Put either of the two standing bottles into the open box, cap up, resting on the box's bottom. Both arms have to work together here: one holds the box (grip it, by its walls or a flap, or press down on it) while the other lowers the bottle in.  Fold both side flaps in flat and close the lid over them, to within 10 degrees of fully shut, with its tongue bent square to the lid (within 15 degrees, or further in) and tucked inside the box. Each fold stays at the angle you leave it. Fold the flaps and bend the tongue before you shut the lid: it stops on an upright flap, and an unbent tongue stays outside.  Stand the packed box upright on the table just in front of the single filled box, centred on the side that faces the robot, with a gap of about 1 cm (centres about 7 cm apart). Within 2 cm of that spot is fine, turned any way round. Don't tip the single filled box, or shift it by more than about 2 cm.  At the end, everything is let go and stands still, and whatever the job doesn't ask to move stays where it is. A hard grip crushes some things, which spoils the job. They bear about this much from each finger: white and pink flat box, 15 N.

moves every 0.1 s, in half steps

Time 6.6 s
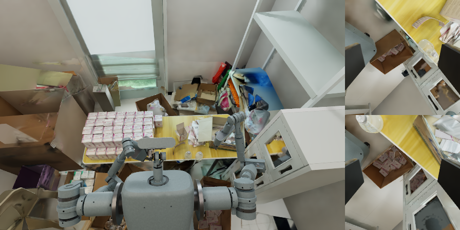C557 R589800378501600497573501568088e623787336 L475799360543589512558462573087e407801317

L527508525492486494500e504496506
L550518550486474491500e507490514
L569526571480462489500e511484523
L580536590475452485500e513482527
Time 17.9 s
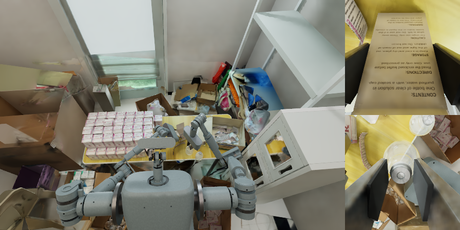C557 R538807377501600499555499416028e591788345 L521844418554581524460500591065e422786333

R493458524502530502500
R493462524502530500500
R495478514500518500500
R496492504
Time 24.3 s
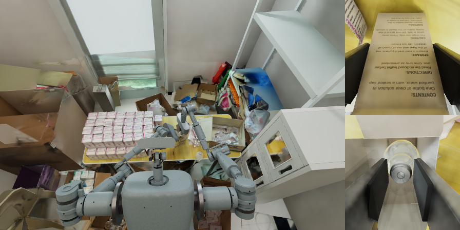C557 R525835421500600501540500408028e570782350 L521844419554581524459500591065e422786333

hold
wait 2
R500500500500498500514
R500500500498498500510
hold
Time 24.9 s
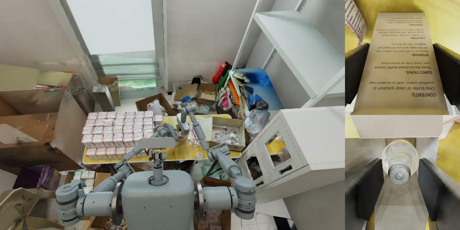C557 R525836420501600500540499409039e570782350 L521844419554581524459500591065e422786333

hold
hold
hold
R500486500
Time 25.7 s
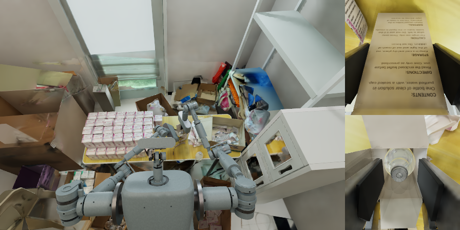C557 R529828421501600499541498409039e572780353 L521844418554581524460500591065e422786333

R559440531
R537464522
R510490508
hold
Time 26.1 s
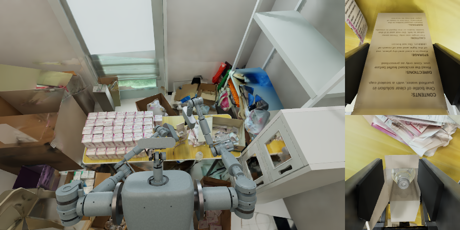C557 R536821426501600500540500408039e575776356 L521844418554581524460500591065e422786333

hold
hold
L500500500500500500517
L500500500500500500517
L500500500500500500505
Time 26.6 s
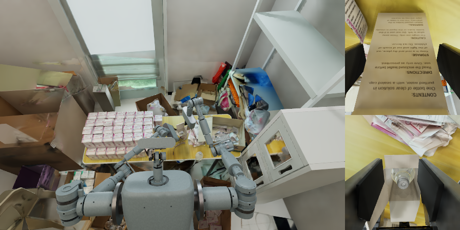C557 R536821426501600500540500408039e575776356 L521844418554581524460500591082e422786333

hold
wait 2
L482476493
L465450484
L453430482
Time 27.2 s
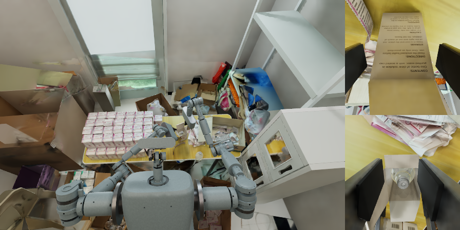C557 R536821426501600500540500408039e575776356 L517836416554581524460500592082e418787332

L447418480
L447412484
L447412486
L447410484e494506496
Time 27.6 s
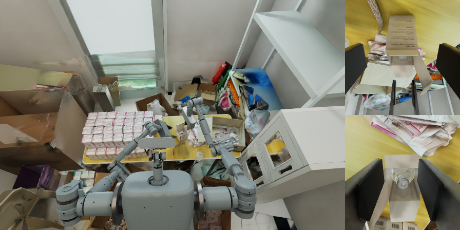C557 R536821426501600500540500408039e575776356 L505818412553581524459500591082e410789333

L447410484e504504494
L451410482500506500500
L447410482500510502500
L443410483500512504500
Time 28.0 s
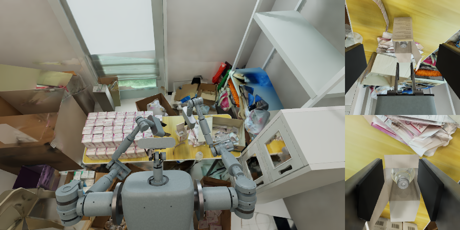C557 R536821426501600500540500408039e575776356 L495802408554582521463500593082e408788335

L443414481500512504500e499472530
L443412483500512504500e503468530
L447412480498514504500
L451422486500512504500
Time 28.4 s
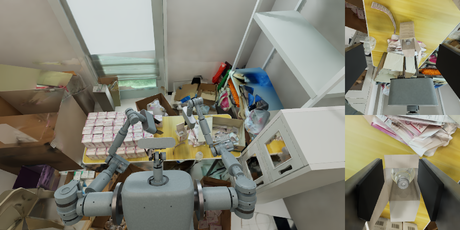C557 R536821426501600500540500408039e575776356 L482782402552584513474501596082e407780343

L458434488502510504500
L478464495
L494488502
hold
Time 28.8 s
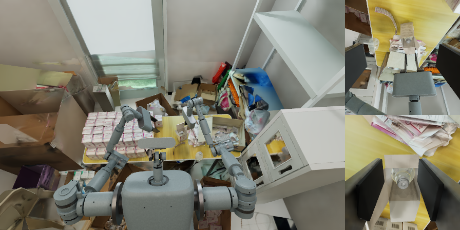C557 R536821426501600500540500408039e575776356 L477776401551585513477500597082e405776346

hold
R512502505500500500495
R522504509500500500495
R526504511500500500489
R526504511500500500489
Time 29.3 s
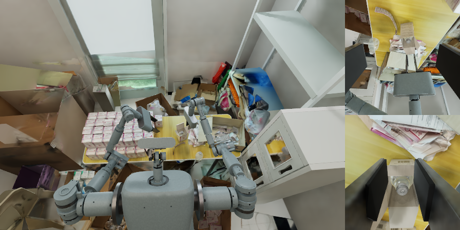C557 R539822427501600500541499409028e577776356 L477776401551585513477499597082e405776346

R524504511500502500489
R520510509500500500489
R520516509500500500489
R520516507500500500491
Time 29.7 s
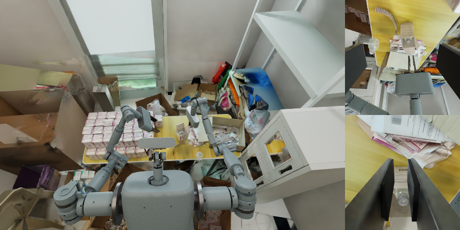C557 R544824429501600500540500409013e580776356 L477776401551585513477499597082e405776346

R510520502500500500493
R500526500500500500494
R498520498500500500495
R492508496
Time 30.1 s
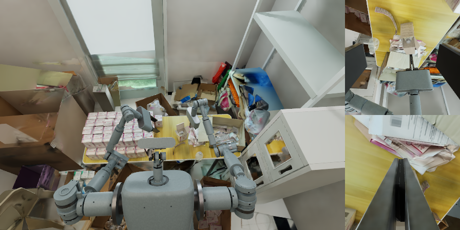C557 R544828429501600500540500409000e580777355 L477776401551585513477499597082e405776346

R486500493
R484492493
R482488493
R480488491
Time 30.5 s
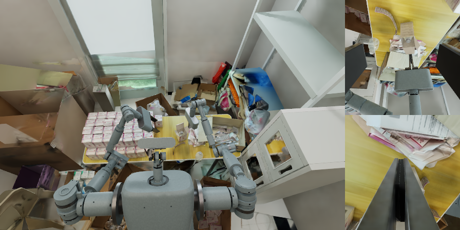C557 R541827428501600500541499409000e578778355 L477776401551585513477499597082e405776346

R478492491
R476498491
R476504491
R478510489
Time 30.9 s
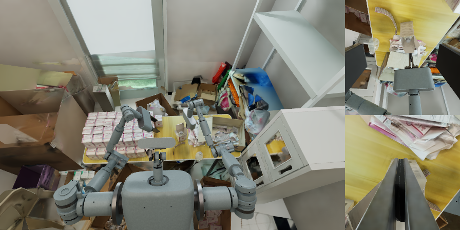C557 R536827426501600500541500409000e576778355 L477776401551585513477499597082e405776346

R478514489
R484512493
R482510491
R478512491
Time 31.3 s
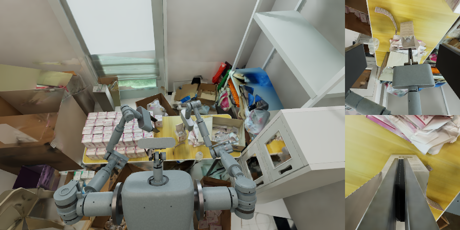C557 R533828425501600500541500409000e574779353 L477776401551585513477499597082e405776346

R484510493
R488506495
R488504493
R476484489
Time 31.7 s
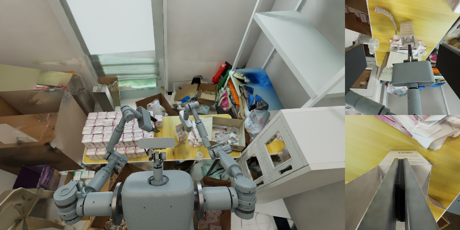C557 R529830423501600500541499409000e572779353 L477776401551585513477499597082e405776346

R467462484
R459456484
R457458484
R463476484
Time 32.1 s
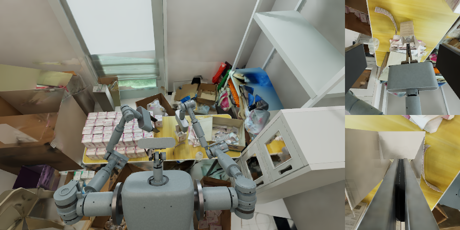C557 R521823418501600499541499409000e567778353 L477776401551585513477499597082e405776346

R470492489
R472500489
R472500489
R472500489
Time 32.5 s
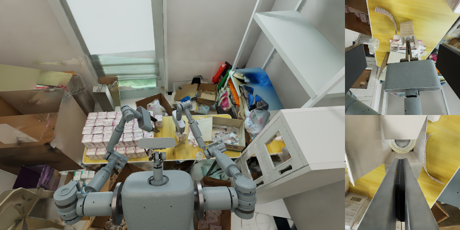C557 R516822417500600500541500409000e563777353 L477776401551585513477499597082e405776346

R474500489
R482500491
R482502491
R478504489
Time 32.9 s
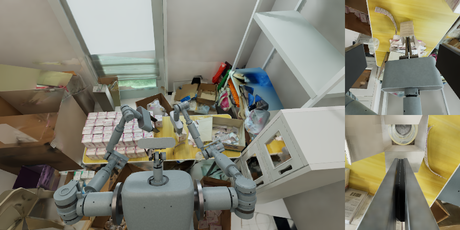C557 R511821415500600500541500409000e561777352 L477776401551585513477499597082e405776346

R474504489e496494502
R480504491e500494504
R484508493
R482516493
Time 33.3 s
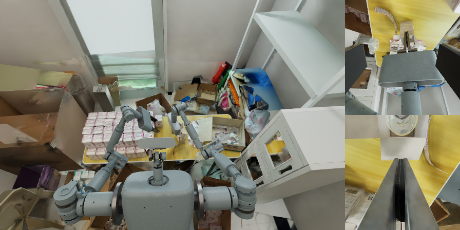C557 R507823413501600500541500409000e560777351 L477776401551585513477499597082e405776346

R484514493
R496518498
R504526500
R504520500
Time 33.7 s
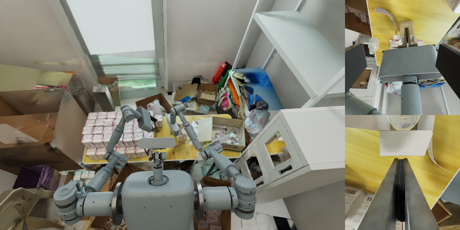C557 R506827413500600500541500409000e559778351 L477776401551585513477499597082e405776346

R510508502e518496509
R516500507e524494511
R522496509
R518490509
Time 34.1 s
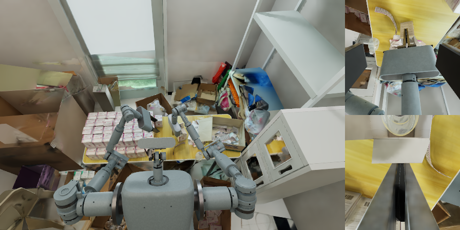C557 R509828413501600499541499409000e563778351 L477776401551585513477499597082e405776346

R520492509
R520494509
R522500511
R524504511
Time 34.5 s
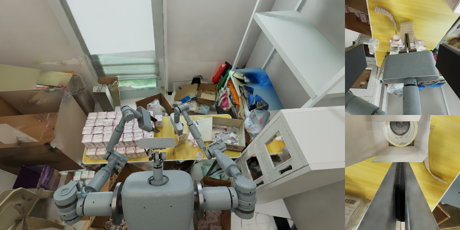C557 R513828415501600499541499409000e566778352 L477776401551585513477499597082e405776346

R524508511
R524512511
R518510507
R518508507
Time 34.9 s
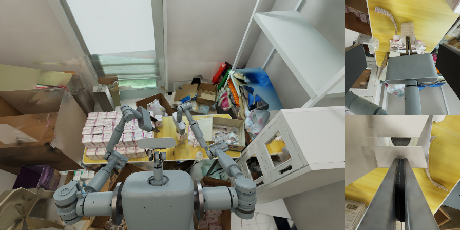C557 R517828417501600500541500409000e568778353 L477776401551585513477499597082e405776346

R522510509
R516508507
R516506507
R520508509
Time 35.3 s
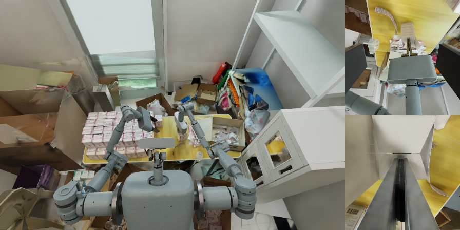C557 R521830419500600500541500409000e571778353 L477776401551585513477499597082e405776346

R516506507
R510504504
R508472508
R509442512
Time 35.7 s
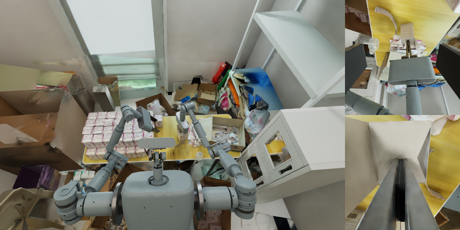C557 R524828420501600499540499409000e571777354 L477776401551585513477499597082e405776346

R503422518
R497410522
R488426536
R482448547
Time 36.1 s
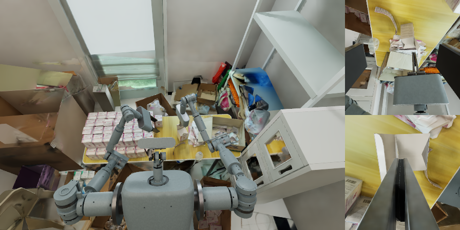C557 R523812426501600499540499409000e569768360 L477776401551585513477499597082e405776346

R487474527
R496490508
hold
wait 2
R502512502500498500500
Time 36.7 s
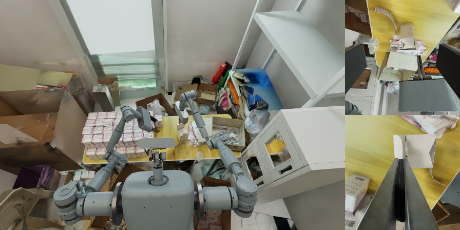C557 R521809429500600500541500409000e567763363 L477776401551585513477499597082e405776346

R504524504500496498500
R504518502
R502516498
R502520496
